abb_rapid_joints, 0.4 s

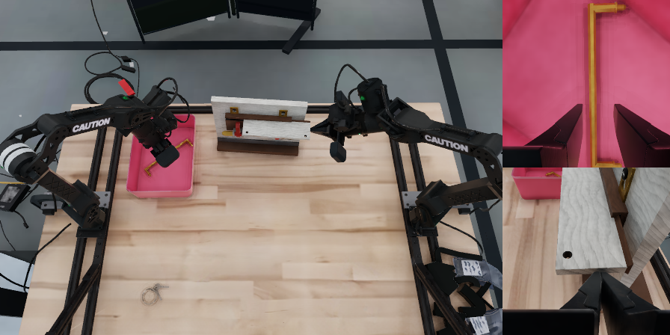R joints -48 74 40 -5 -29 -27, 204 -157 165, 17 82 -55, 99 -15 8, 0. L joints 51 87 49 -42 2 11, 207 278 58, 10 -14 -99, -77 -63 1, 21. Camera -305 10 1041, 41 0 -91, 0 -100 -1
T_ROB_R: MoveAbsJ [-47.6,74.3,40.1,-4.8,-29.0,-27.1], vmax, fine, tool0;
T_ROB_R: g_MoveTo 0.0;
T_ROB_L: MoveAbsJ [51.2,87.4,48.7,-41.9,2.5,10.9], vmax, fine, tool0;
T_ROB_L: g_MoveTo 20.8;

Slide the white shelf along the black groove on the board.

T_ROB_R: MoveAbsJ [-46.4,75.9,41.1,-3.6,-28.5,-26.0], vmax, fine, tool0;
T_ROB_L: g_MoveTo 19.8;
